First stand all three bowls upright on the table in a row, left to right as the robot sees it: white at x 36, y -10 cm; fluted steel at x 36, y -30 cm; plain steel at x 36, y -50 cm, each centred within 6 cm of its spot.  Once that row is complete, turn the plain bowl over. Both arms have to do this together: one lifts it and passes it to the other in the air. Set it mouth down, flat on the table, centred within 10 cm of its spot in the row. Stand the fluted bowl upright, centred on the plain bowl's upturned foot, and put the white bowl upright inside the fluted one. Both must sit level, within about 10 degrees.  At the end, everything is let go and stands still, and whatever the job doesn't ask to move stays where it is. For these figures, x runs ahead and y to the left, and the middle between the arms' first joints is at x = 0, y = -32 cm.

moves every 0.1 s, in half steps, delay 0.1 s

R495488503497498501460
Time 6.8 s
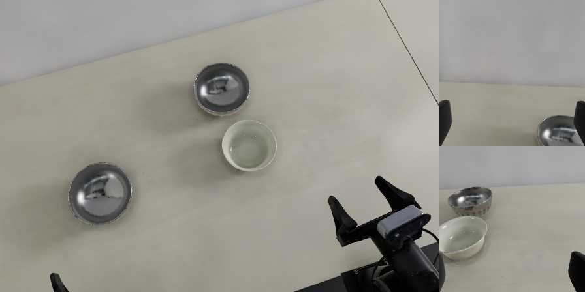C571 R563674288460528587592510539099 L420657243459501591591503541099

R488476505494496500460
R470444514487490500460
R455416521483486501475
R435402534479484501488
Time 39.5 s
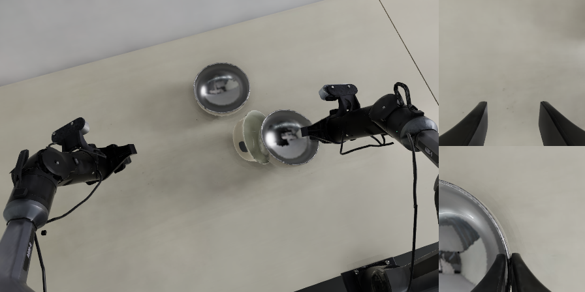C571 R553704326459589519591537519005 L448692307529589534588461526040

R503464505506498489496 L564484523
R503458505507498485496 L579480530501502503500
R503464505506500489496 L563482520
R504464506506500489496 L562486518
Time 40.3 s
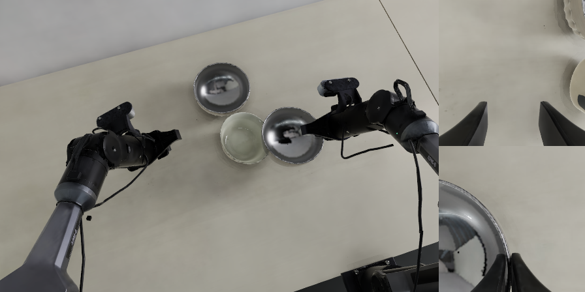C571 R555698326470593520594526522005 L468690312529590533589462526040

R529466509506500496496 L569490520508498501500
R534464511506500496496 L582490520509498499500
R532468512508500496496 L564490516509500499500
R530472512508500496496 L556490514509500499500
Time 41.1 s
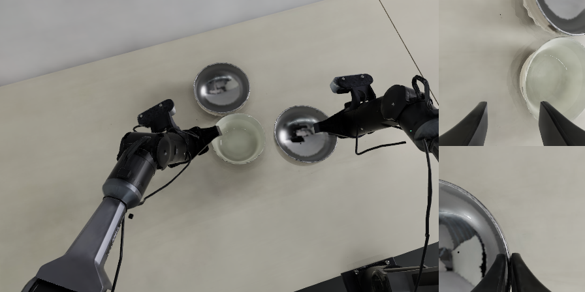C571 R561695325473594519595523521005 L487690315529589536588461527040

R517478512507498498496 L532488510507500498500
R513478511507500498496 L526488510506500500500
R511478510 L524488510506500500500
R510478509 L524488510506502500500
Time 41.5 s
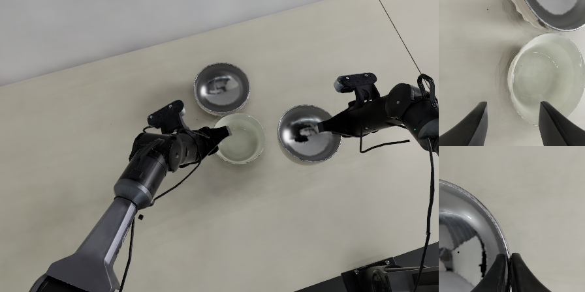C571 R563694326473594519595523522005 L492691315529588537588460527040

R510480509 L524488510508502501500
R510480509 L522488509508502501500
R508480509 L517486507506500500500
R508480509 L512486508506502500500
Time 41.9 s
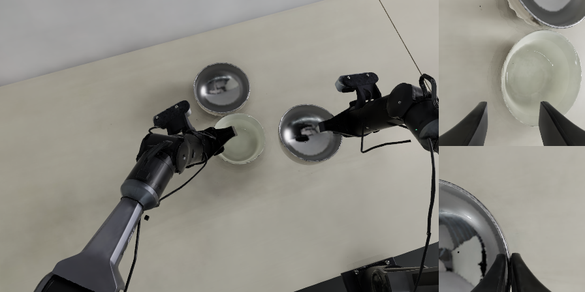C571 R564694326473594519595523522005 L494691315529588537587460527040

R506480508 L508486509506502500500
R505480510 L508486509506502500500
R505480510 L508486509506502500500
R506480508 L508488509506502500500
R506480508 L508486509506502500500
R505480510 L508486509506502500500
R506482508 L506488508
R506482508 L506488508
R505482510 L506488508
R506482508 L506488506
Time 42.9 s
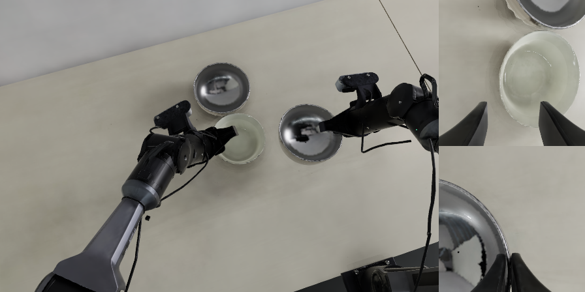C571 R564694326473594519595523522005 L494691315529588538587459527040

R505480510 L506488506
R505482510 L506488506
R506482508 L506490506
R506480508 L506490506
R505482510 L507490504
R505482510 L507490504
R506482508 L505490504
R505480510 L505490504
R506482508 L505490504
R506482508 L505490504
R505482510 L505490504
R505482510 L505490504
R506482508 L505492504
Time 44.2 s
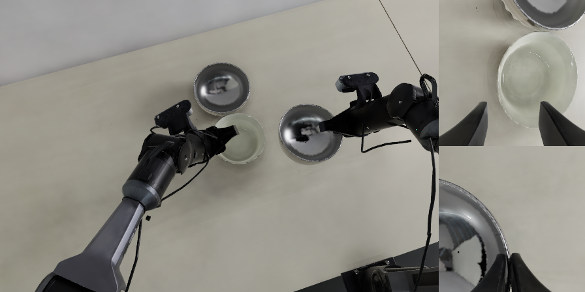C571 R564694326473594519595523522005 L495691316529587538587459527040

R506482508 L503494503
R505482510 L501494503
R505482510 L499496502
R505480510 L499496502
R505480510 L501504504
R506482508 L501514509
R506482508 L505540516
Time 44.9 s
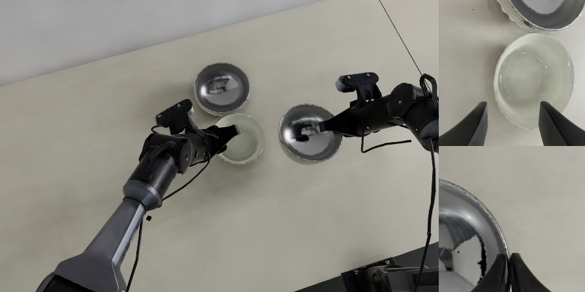C571 R564694326473594519595523522005 L495690316530587539587459526040

R505482510 L505564523
R505482510 L508576526
R506482508 L511578525
R506482508 L510560520
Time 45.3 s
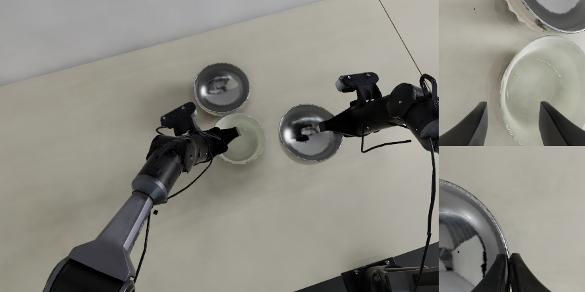C571 R564694326473594519595523522005 L496703320529587539588460525040

R505482510 L508544515
R505482510 L507524511
R506482508 L506510508
R505482510 L505502504503500499460
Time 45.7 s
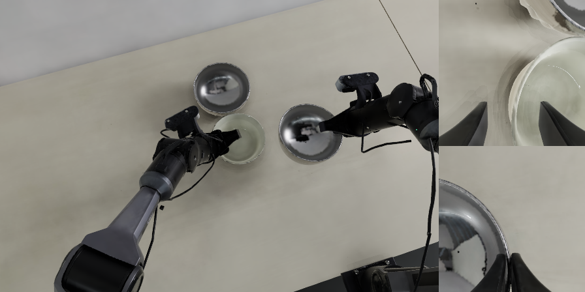C571 R564694326473594519595523522005 L497708321529587539588460525040

R506482508 L504500501500500500460
R505482510 L504500501500500500476
R506482508
R505482510
